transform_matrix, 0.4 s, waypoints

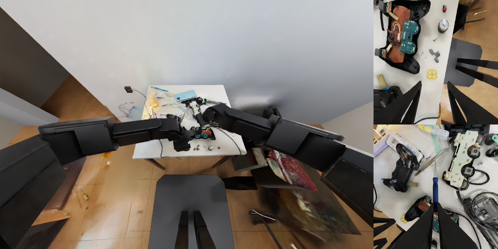R 533 -39 78, 27 35 -90, 53 -83 -17, 8. L 398 33 64, -6 -33 -94, -97 -18 13, 52. Base. Camera 219 26 583, 50 1 -87, 1 -100 -1
right matrix: 0.803 0.532 0.269 0.533 0.433 -0.830 0.351 -0.039 0.410 -0.166 -0.897 0.078; gripper: 0.008
left matrix: 0.215 -0.975 -0.061 0.398 -0.927 -0.184 -0.326 0.033 0.306 0.127 -0.943 0.064; gripper: 0.052
base: 0.000 0.000 0.000

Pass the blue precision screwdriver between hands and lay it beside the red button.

right matrix: 0.902 0.331 0.278 0.509 0.148 -0.842 0.519 -0.054 0.406 -0.427 -0.808 0.088; gripper: 0.002
left matrix: 0.513 -0.856 -0.057 0.412 -0.762 -0.425 -0.488 0.027 0.394 0.294 -0.871 0.092; gripper: 0.048
